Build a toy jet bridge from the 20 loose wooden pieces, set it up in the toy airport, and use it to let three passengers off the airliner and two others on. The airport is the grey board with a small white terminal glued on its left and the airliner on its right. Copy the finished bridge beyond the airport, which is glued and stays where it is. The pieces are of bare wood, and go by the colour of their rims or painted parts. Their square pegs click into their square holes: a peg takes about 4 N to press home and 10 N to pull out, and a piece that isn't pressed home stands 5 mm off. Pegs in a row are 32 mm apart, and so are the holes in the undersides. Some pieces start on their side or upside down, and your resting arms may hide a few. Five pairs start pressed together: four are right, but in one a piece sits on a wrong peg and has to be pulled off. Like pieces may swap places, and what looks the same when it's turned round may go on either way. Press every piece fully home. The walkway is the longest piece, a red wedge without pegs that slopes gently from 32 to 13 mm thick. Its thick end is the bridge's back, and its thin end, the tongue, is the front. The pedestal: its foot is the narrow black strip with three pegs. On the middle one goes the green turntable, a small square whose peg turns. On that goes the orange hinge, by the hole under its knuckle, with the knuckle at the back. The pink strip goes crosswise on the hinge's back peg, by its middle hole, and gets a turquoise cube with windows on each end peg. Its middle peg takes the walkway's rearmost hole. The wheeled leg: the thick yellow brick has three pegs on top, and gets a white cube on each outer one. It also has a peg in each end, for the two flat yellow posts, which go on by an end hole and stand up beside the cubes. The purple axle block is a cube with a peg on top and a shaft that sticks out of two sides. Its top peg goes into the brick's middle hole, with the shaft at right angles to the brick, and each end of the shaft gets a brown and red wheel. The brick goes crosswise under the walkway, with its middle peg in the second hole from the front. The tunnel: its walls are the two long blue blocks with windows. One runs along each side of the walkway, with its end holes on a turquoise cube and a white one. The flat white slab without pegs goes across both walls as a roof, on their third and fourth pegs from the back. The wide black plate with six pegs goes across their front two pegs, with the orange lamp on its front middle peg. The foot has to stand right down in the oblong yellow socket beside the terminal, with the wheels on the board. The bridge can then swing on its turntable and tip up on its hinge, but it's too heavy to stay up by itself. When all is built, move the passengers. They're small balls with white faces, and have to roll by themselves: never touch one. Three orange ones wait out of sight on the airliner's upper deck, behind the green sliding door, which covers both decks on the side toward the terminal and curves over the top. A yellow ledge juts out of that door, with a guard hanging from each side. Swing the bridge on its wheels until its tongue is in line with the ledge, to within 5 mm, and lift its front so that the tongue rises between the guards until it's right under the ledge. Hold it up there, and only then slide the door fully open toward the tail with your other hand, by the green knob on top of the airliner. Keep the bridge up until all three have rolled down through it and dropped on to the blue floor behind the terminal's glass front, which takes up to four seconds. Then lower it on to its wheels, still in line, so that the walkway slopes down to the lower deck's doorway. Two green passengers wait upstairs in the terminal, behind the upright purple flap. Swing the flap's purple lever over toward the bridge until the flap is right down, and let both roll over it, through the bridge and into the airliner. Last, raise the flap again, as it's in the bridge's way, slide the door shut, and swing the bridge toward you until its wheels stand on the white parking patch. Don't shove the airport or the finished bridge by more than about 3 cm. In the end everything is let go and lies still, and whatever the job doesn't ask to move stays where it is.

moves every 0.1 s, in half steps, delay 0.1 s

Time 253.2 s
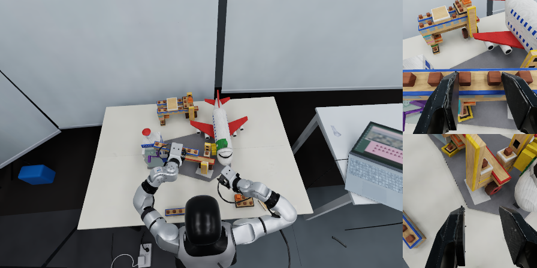C559 R512747340441561552564497577036e574721292 L465728368509547588598511484045e430723304

L529544522472496500490e553508536
L535540523474500496490
L523532528482496499490
L526532527488496497490
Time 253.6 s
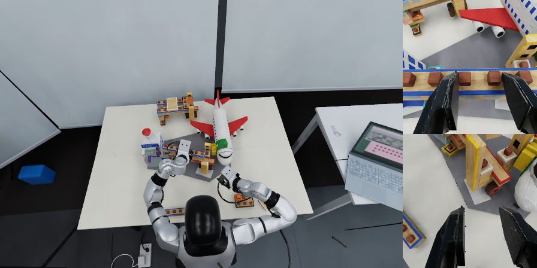C559 R512747340441561552564497577036e574721292 L472738371510563577598507482045e439725311

L530530525490498497490
L521520524494496494490e538510514
L512506519e531508511
L499488521516496493490
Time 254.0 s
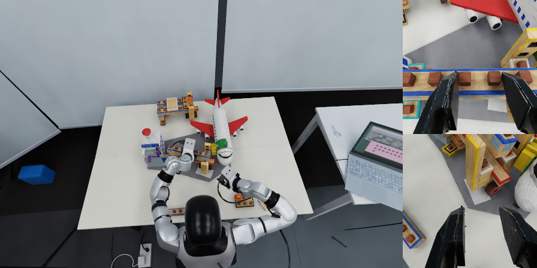C559 R512747340441561552564497577036e574721292 L478745374512569572598503481045e444727313

L483476525531494491490
L490476524538496487490
L495472525535496488490
L496474523528498491490
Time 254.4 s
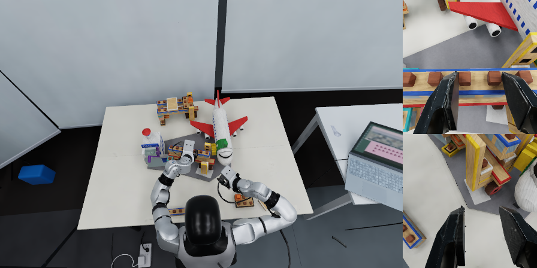C559 R512747340441561552564497577036e574721292 L477748376514560579599500483045e443732311

L498482520519498495490
L498488515512498500490
L499494513509498501490
L501492510507500500490
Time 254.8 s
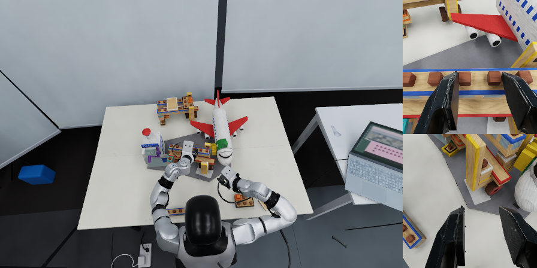C559 R512747340441561552564497577036e574721292 L477748379515553583599498483045e442735309

L498488508
L497488505
L497488505
L497488505
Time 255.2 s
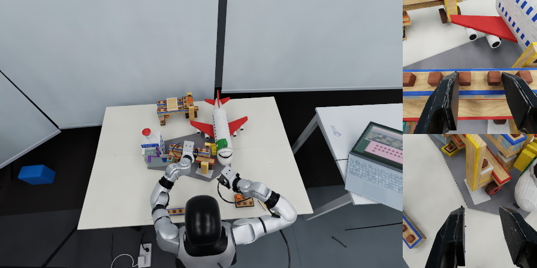C559 R512747340441561552564497577036e574721292 L477748379515552584599499483045e442736309

L497488505
L495488504
L496490502
L498490503
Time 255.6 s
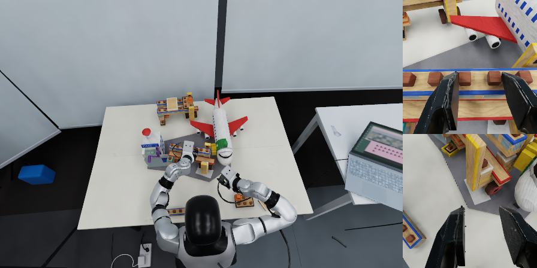C559 R512747340441561552564497577036e574721292 L477748379515552584599498483045e442736309

L499490502
L499492502
hold
hold
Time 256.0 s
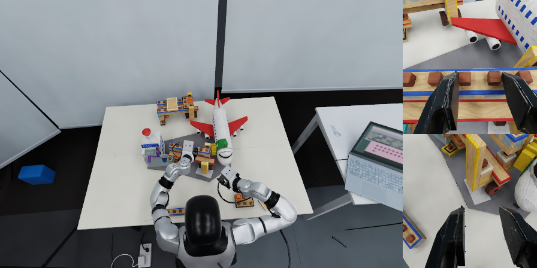C559 R512747340441561552564497577036e574721292 L477747380515551585599499483045e442735309

hold
L500500504499498502490
L501502510500498504490
L499508509
L502516504
L503516499
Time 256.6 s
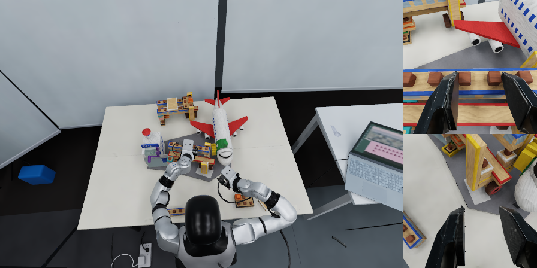C559 R512747340441561552564497577036e574721292 L477746381513550585599500485045e443734310

L503516499
L504516498
L504516498
L504518498
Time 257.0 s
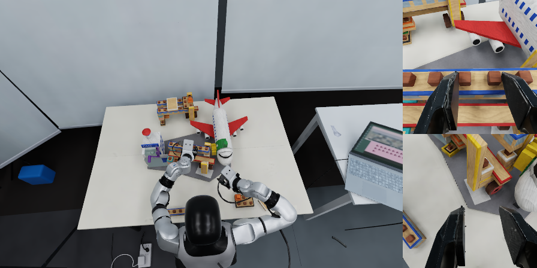C559 R512747340441561552564497577036e574721292 L477747381513550586599500485045e443735310

L504520498
L504516498
L504514498
L505510499
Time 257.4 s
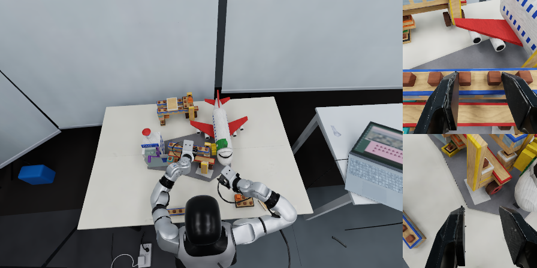C559 R512747340441561552564497577036e574721292 L476748381513550586599500485045e443735310

L505510499
L504510498
L504510498
L504510498
L501508498
L501506498
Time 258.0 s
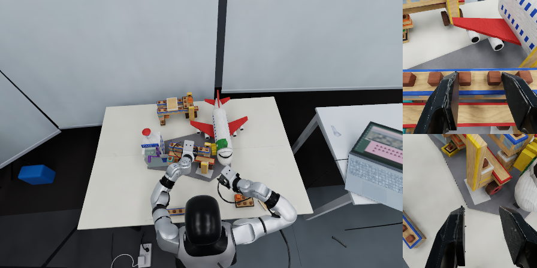C559 R512747340441561552564497577036e574721292 L477749381513551585599500484045e443736310

hold
hold
L499514497496500500490
L499526495493502500490
L498534492492502502490
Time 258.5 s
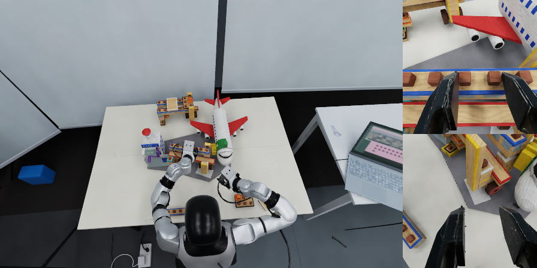C559 R512747340441561552564497577036e574721292 L477750381513551585599500484045e443736309

L497540489489502503490
L496544486486502504490
L496542486488502505490
L495546485486502504490
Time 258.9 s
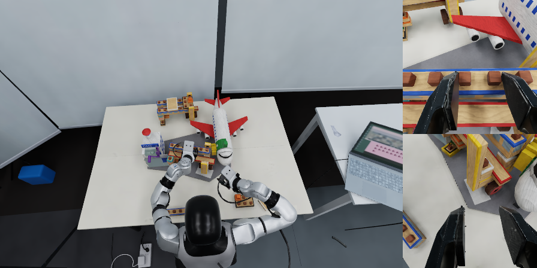C559 R512747340441561552564497577036e574721292 L477750381514551585599499485045e443736309

L495550485485502505490
L496552484484502504490
L494554483484502504490
L495556481483502506490
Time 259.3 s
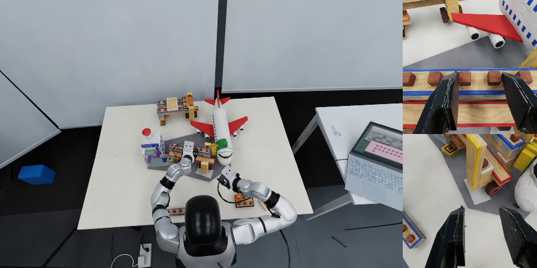C559 R512747340441561552564497577036e574721292 L477751381514551585599499485045e443737309

L495554481483502506490
L495554481483502506490
L495554481483502506490
L495552481483502506490
L495554481483502506490
L495554481484502504490
L495552481484502504490
L495552481483502506490
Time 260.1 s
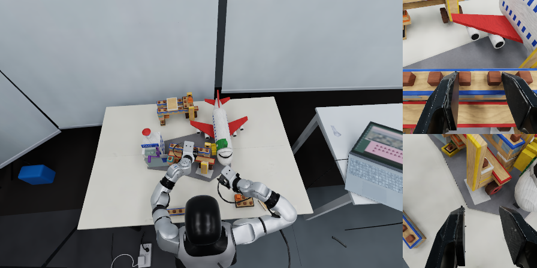C559 R512747340441561552564497577036e574721292 L477751381514550585599499485045e443737309

L495554481483502506490
L495554481483502506490
L498520492492502502490
L502488504503500499490
L501492503503500499514
L500496500503500499511
L502496501501500498508
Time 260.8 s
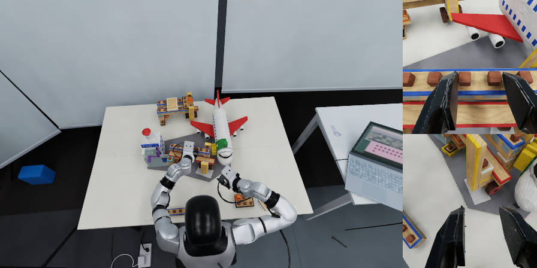C559 R512747340441561552564497577036e574721292 L477752381514551585599499485051e443737309

L502496501
L502496501
L502494501
L500496500
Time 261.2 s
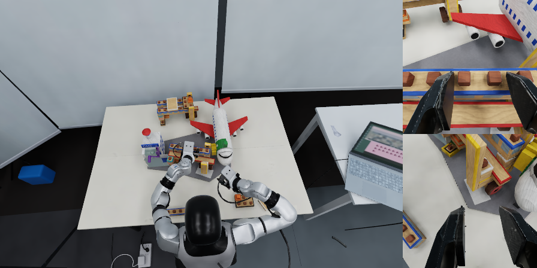C559 R512747340441561552564497577036e574721292 L477752381514551585599499485055e443737309

hold
hold
hold
R479514481499488497515 L501488494
R459526464498476496515 L498478487
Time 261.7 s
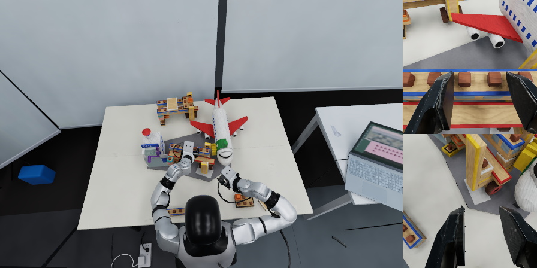C559 R512748339441562552564497577039e574721292 L477751381514551585599499485055e443737309

R457528463498474496510 L499478486
R457534458496472495500 L496466479
R453538454497470494500 L496454472
R457532458499472495500 L495458474
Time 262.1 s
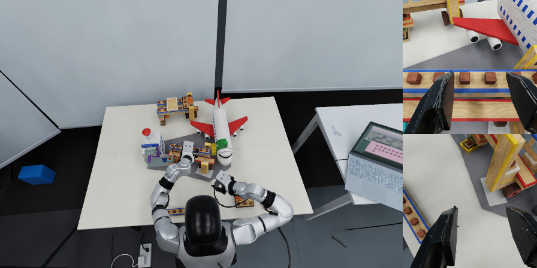C559 R504752333434563542552497586051e572725295 L477746379513550585599499485055e442736309

R458536457497472494500 L498478485
R454538452497470494500 L497494494
R458532457497472494500
R458536457497472494500
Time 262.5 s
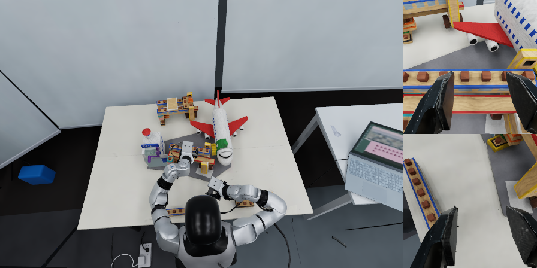C559 R496757326429565529536497593051e568730301 L477742376514550585599498485055e442735309

R454538452497470494500
R458532457499474495500
R459534455500472493500
R454538452500468493500
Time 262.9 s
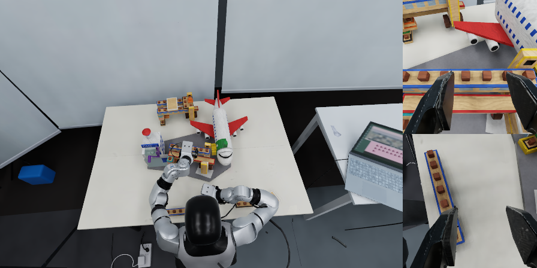C559 R489762319427567517521498598051e562735306 L476742376514550585599499485055e441735309

R457532458499472495500
R466532463497476494500
R468530467499478495500
R465528465499476495500
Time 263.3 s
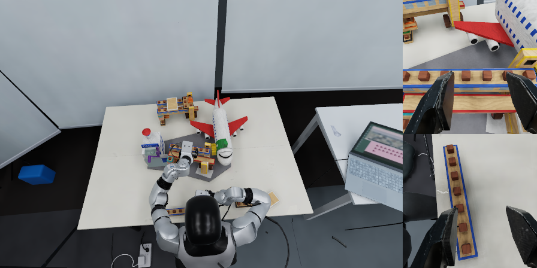C559 R482767313427568505506499600051e556739309 L476742376514550585599499485055e441735309

R471524471500480496500
R477522477500484496500
R482520483499490497500
R485518486501492498500
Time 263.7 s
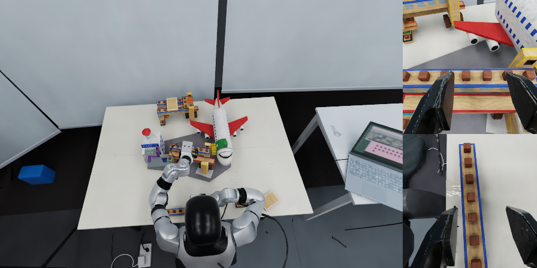C559 R477771308429570497496500600051e551741311 L476742376514550585599499485055e441735309

R487514490500492500500
R486512489500492500500
R486512489500494500500
R486512489502494501500
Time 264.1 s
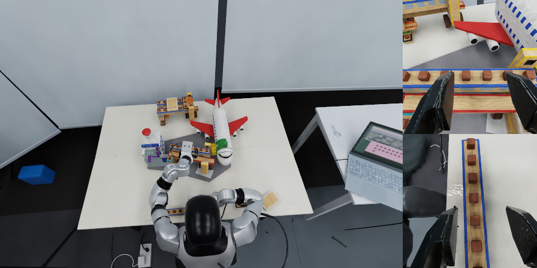C559 R476774308430571495493500600051e549742311 L476742376514550585599499485055e441735309

R490508489502494501500
R493504491
R493500491
R493498491
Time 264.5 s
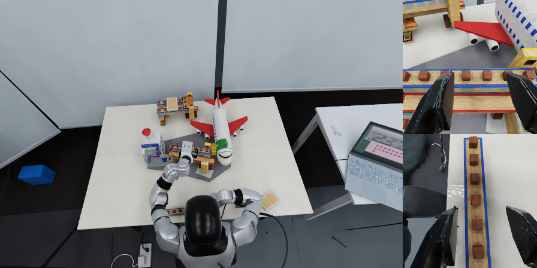C559 R475775307430571495492499600051e548743312 L476742376514550585599499485055e441735309

R495496492
R495496492
R497496494
R499498495
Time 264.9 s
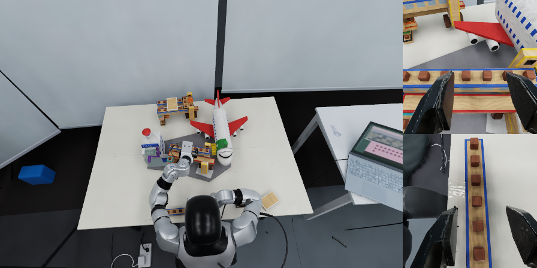C559 R474775307430571494491500600051e548743312 L476742376514550585599499485055e441735309

R498498496
hold
hold
hold
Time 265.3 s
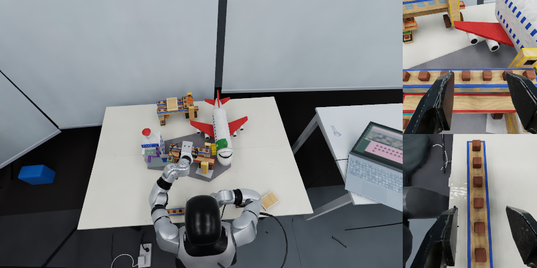C559 R474775306430571493490499600051e547743312 L476742376514550585599499485055e441735309

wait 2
R493520500
R484542500
R478554501
R478554501
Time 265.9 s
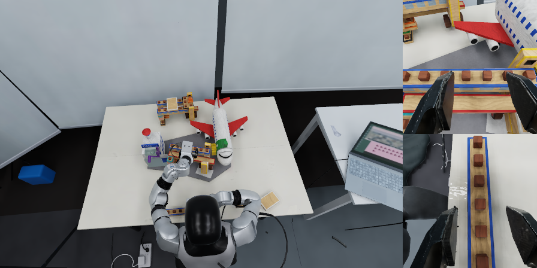C559 R472779306430571493490499599051e546745311 L476742376514550585599499485055e441735309

R486542501
R490532501
R495518501
R496508500
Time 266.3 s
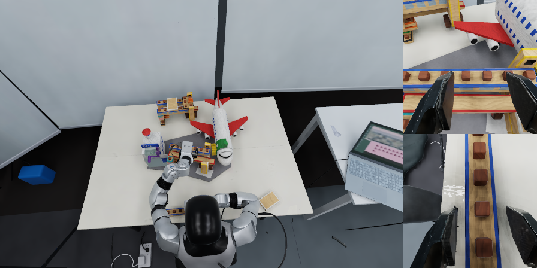C559 R470785306430571494490499600051e545747310 L476742376514550585599499485055e441735309

hold
hold
R501500498499500502467
R499500497499500502467
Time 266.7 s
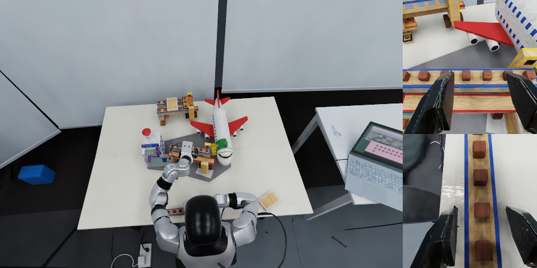C559 R469786306430571494490499600046e544748310 L476742376514550585599499485055e441735309

R498500499499500502478
R500500500500500500488
R502502501500500500488
R500502500500500500488
R500500500
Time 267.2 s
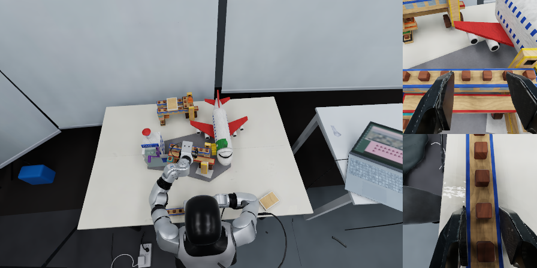C559 R469786306429571493490499599032e544748309 L476742376514550585599499485055e441735309

hold
R501472503
R500442507498502499490
R502440536499510502490
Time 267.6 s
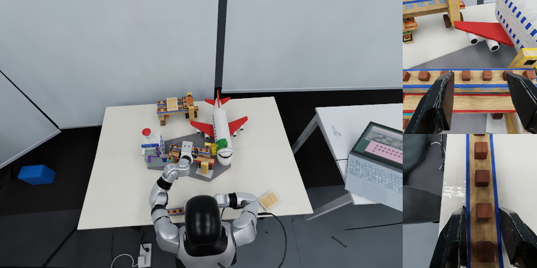C559 R470784306430571493490500600032e544747310 L476742376514550585599499485055e441735309

R503456562501518503490
R505476577501522503490
R506484587500524500490
R504486579499522502490
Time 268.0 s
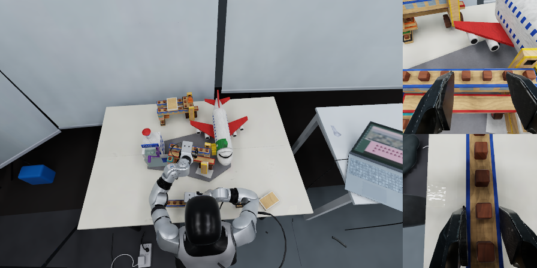C559 R471779315430571500500499600032e544744312 L476742376514550585599499485055e441735309

R500486570500518504490
R501486561502516504490
R500486551503512502490
R500490544505510503490
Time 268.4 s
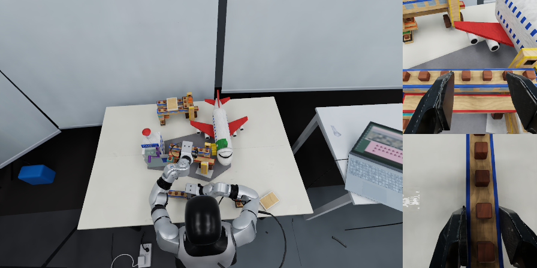C559 R471778325430572505509502600032e545743313 L476742376514550585599499485055e441735309

R498496534502508504490
R497498528504508505490
R499502525503506502490
R498502522
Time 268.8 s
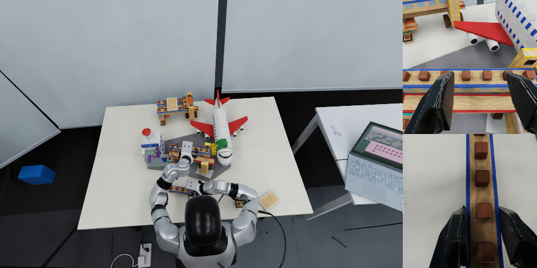C559 R472779330430571509514501599032e545742314 L476742376514550585599499485055e441735309

R498500522502504501490
R497498521
R495494516
R496492511
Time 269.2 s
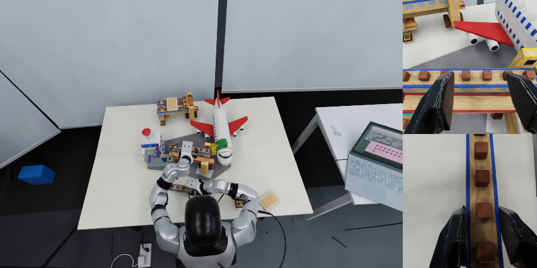C559 R472781332431572510516502599032e544743313 L476742376514550585599499485055e441735309

R495490509
R495488509
R496490507
R496488507
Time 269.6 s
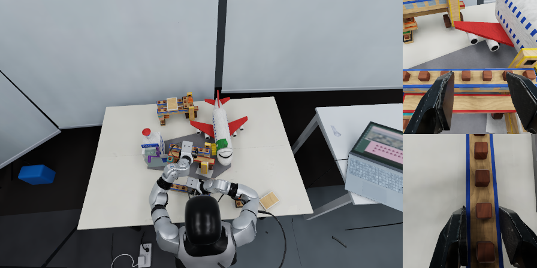C559 R472781333431571510516501599032e544743314 L476742376514550585599499485055e441735309

R497490505
R495492504
R498494503
R498496503
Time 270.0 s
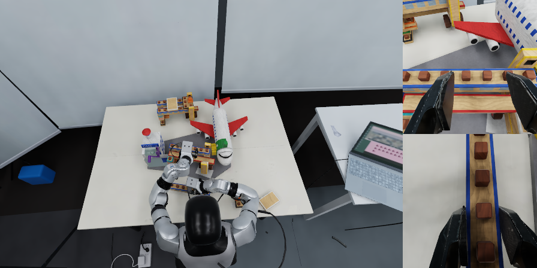C559 R472780333430571511516501599032e544742314 L476742376514550585599499485055e441735309

hold
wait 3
R500516500
R500532500
R501536498
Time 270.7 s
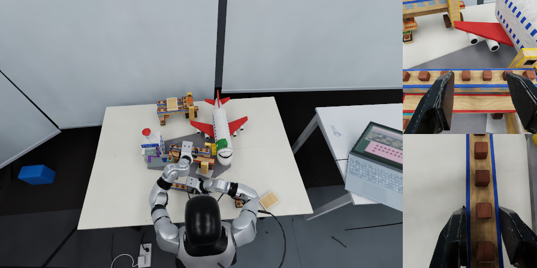C559 R471781334430570512517500599032e544742314 L476742376514550585599499485055e441735309

R501532494
R501522494
R501518494
R501514494
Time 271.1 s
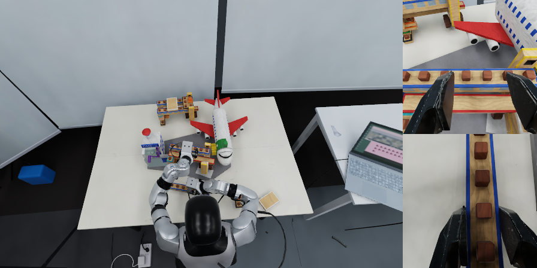C559 R471784334430570512517500599032e544744313 L476742376514550585599499485055e441735309

R501510494
R501508491
R501508491
R502508492498500499521
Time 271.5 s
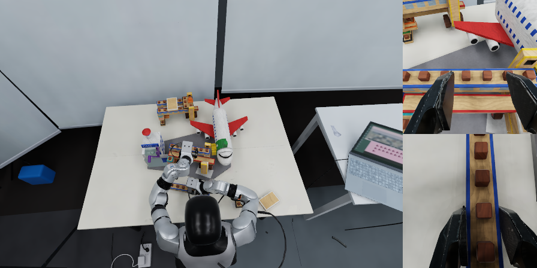C559 R471785334430570512517500599032e544744313 L476742376514550585599499485055e441735309

R501506494500500500521
R500504496500500500516
R502502497
hold
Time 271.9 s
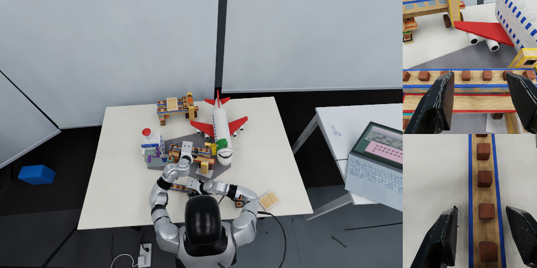C559 R471786333429570511516500599051e544745312 L476742376514550585599499485055e441735309

hold
hold
R513476498
R521452496
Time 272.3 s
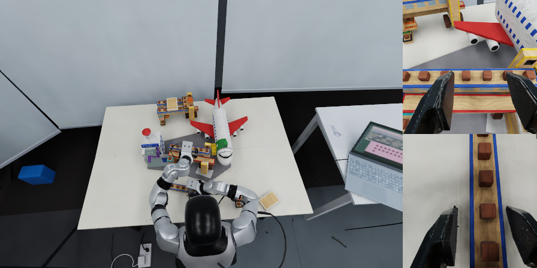C559 R472786333430570512516500599051e545744312 L476742376514550585599499485055e441735309

R542438504502498501500
R552438510505496503500
R559450514505496503500
R557458513505494503500 L497512477
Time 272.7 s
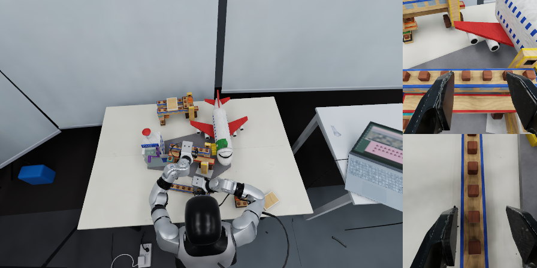C559 R481778335431571513516497599051e552739312 L476742376514550585599499485055e441735309

R561464518507494504500 L493524454
R570470523507494504500 L492532435
R547476519507494504500 L497516454
R549480515508492502528 L499514455
